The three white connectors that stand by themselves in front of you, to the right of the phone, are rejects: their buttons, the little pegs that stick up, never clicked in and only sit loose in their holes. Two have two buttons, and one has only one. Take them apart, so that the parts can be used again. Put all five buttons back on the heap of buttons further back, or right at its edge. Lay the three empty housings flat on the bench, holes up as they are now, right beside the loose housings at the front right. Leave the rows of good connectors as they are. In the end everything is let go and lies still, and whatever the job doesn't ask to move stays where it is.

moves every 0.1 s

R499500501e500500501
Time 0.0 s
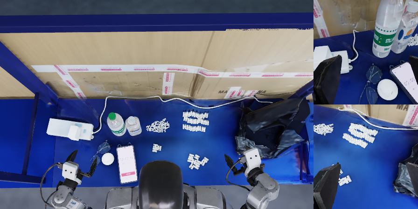C570 R571737286465557575592504539080e573732220 L430740283530530591595497469080e450746218

R498501502500499501500e500502502
R495503505501497502500e500503504
R492504508501495502500e500505507
R488505511502493503500e499507509
R485506514502492503500e499508512
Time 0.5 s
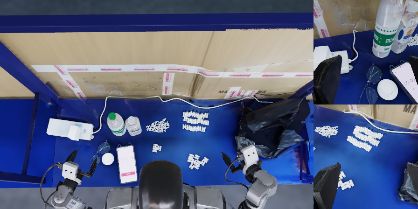C570 R568738288460555574590507544080e573733223 L430740283530530591595497469080e450746218

R481508515503490504500e498510514
R477509517503488504500e498511516
R473509519503486504500e498511519
R468509520503484504500e498510522
R463509520503482504500e497511524
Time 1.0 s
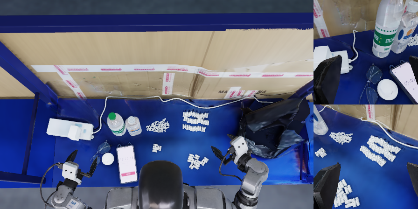C570 R556742297442547566578511561080e571739232 L430740283530530591595497469080e450746218

R458509520503480503500e495510526
R453508519504478502500e495509528
R449508517504477501500e493508529
R445507513505475499500e492507531
R441506510506473497500e491506533
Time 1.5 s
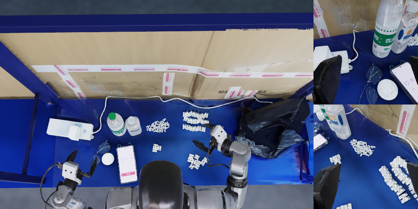C570 R536745305422541547554508584080e568742245 L430740283530530591595497469080e450746218

R439506506507471496500e490504534
R438506501508470494500e488501534
R438506496508469492500e487499534
R438507490510468490500e486497534
R441509485511467489500e486495534
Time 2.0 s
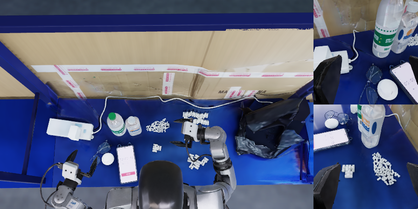C570 R510747305412546514513494599080e563742259 L430740283530530591595497469080e450746218

R445511481512467487500e485493532
R450513478513467486500e484490532
R456516476514467484500e483489530
R463519474515467483500e483487528
R470520474516468482500e483486527
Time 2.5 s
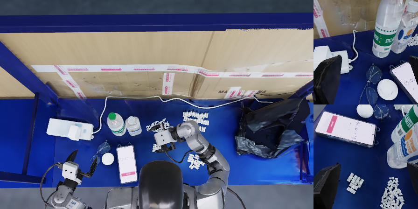C570 R492753297423563486467480592080e556739272 L430740283530530591595497469080e450746218

R478522476516469481500e483484525
R485523479517470481500e483484523
R492525482517471480500e484483520
R498524486517472481500e484483518
R502523491517474481500e485483517
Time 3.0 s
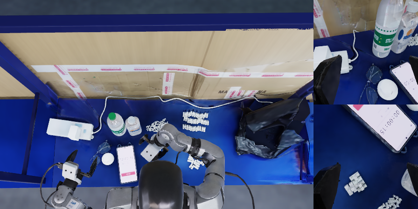C570 R487765288458588478422478559080e549731282 L430740283530530591595497469080e450746218

R506521496516476482500e486483514
R509519500515478482500e486484513
R512516503514480483500e488485511
R512513505513482485500e489486509
R511509507512484487500e491487508
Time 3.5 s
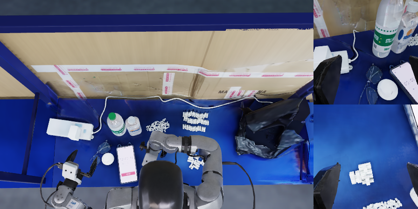C570 R493774289488599488405491530080e544725286 L430740283530530591595497469080e450746218

R510507508511487489500e492488506
R508504508509489491500e493490505
R505501507507492494500e495492504
R502499506505494497500e496494503
R498497504503496499500e497496502
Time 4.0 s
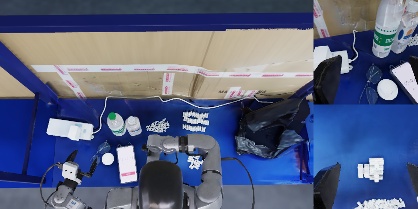C570 R497777290500600497401501517080e542723288 L430740283530530591595497469080e450746218

R497496503502498500500
R496495504
R496494503
R496494503
R495494503502499502500
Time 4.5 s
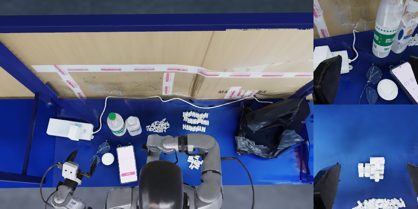C570 R497777291501600497401502517080e542723288 L430740283530530591595497469080e450746218

R496495502
R497497502
R498498501
hold
hold
hold
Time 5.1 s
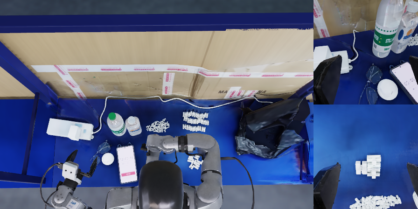C570 R496776291500600498401500516080e541722288 L430740283530530591595497469080e450746218

R500501501500500500460
R499503501500500500460
R500504502500500499460
R500505502500500499469e496491504
R500505501500500499482e496489505
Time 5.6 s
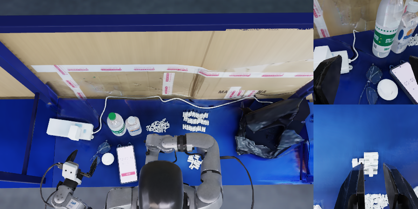C570 R495776293499600500401499515019e541721289 L430740283530530591595497469080e450746218

R502506499498501499494
R503509498498502499500
R502509498
R502507498
R502507498e498496501
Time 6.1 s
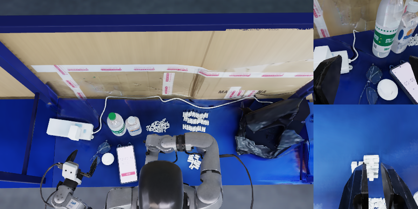C570 R495778293499600500401499516016e540720289 L430740283530530591595497469080e450746218

R502506498e498495502
R503505497498501499490
R502504497498501499490
R502503498
R502502499
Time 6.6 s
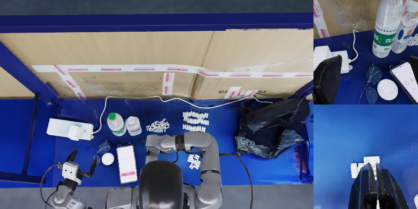C570 R495779293500600500401500516004e539718290 L430740283530530591595497469080e450746218

R502502499
R502502499
R502499499
R502496499
R501490499
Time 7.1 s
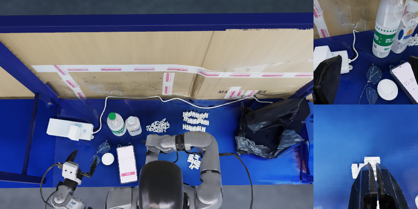C570 R495779292500600499401500516004e539718290 L430740283530530591595497469080e450746218

R500485500
R499484501
R498490500
R498494500e500492502
R498496501e499493502
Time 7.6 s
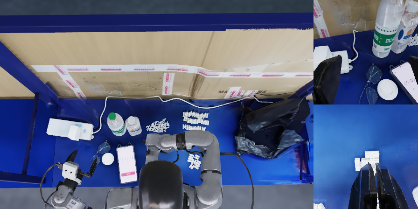C570 R496775292501600499401501516004e540716290 L430740283530530591595497469080e450746218

R499498500
hold
hold
hold
R499499504502499501500e500499500
R496500511506494502500e499497501
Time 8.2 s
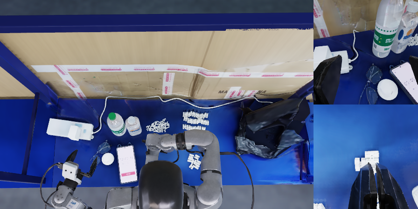C570 R496775292500600499401501516004e539715291 L430740283530530591595497469080e450746218

R493502521512487503500e497494501
R492503532518479503500e494491502
R492504536521472501500e493489502
R495505536522466498500e491488502
R500505535520463494500e491487502
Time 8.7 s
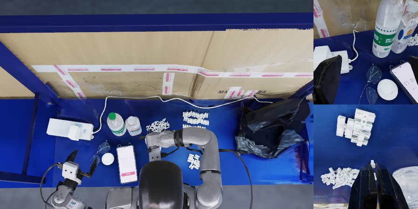C570 R491775306491597524402496479004e537710292 L430740283530530591595497469080e450746218

R508506533517462489500e491487501
R516506531514465485500e491487501
R523505528511469482500e492488501
R527503525508475482500e494489500
R526502521506481483500e495491500
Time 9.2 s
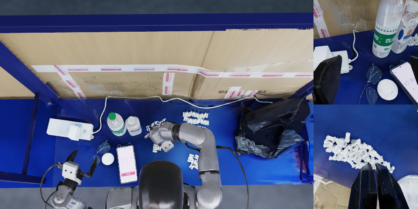C570 R496777316493593535422517440004e534705292 L430740283530530591595497469080e450746218

R521501515504488487500e497494500
R513500509503494493500e498497500
R507499506502498496500
R504499505502499498500
R504499506
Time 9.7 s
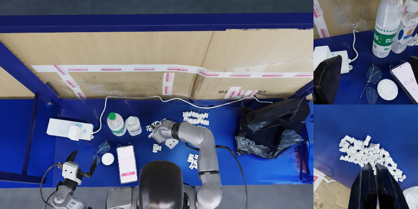C570 R500777319498593537431526433004e533704292 L430740283530530591595497469080e450746218

R503499505
R504499505
R503498505
R502499503
R501499502
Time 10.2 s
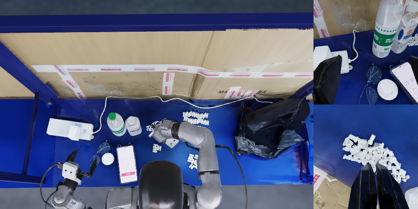C570 R501777320499592538431527433004e533704292 L430740283530530591595497469080e450746218

hold
hold
R500499500500500500510
R500499500500500500510
R500493500500500500513
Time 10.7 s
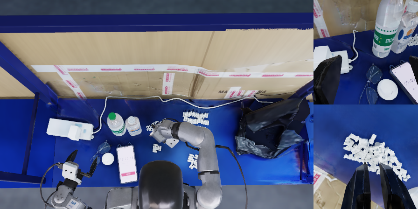C570 R501777320499592539432528433015e533703292 L430740283530530591595497469080e450746218

R500487499500500500508
R499486498
R498493496
R499498496
R499500497
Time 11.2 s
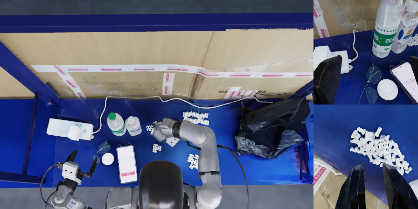C570 R501773321500592540432529433021e534701292 L430740283530530591595497469080e450746218

R499500498
R498500498
R498500498
R499500498
hold
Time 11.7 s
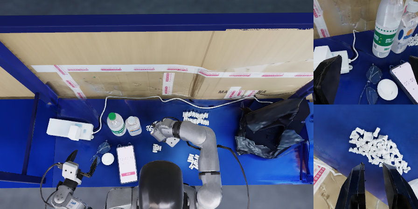C570 R501773320499592539432528433021e534701292 L430740283530530591595497469080e450746218

hold
R497501497498498500500e499501500
R492504487494490500500e498502500
R487508473488480499500e497503500
R487511461484471497500e496505500
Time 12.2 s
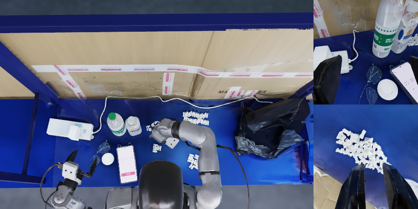C570 R498774314494595529442521421021e533701292 L430740283530530591595497469080e450746218

R493511453481467495500e495506500
R501508454480468492500e496506500
R508505459481472491500e495506500
R511502468485478490500e496505500
R510500481491486493500e498503500
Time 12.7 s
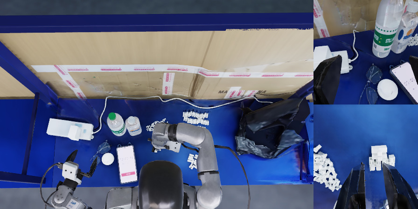C570 R498776298498600501478501402021e531703292 L430740283530530591595497469080e450746218

R506501490496493496500e499503500
R503501495498497498500
R502502497
R501502498
R500502499
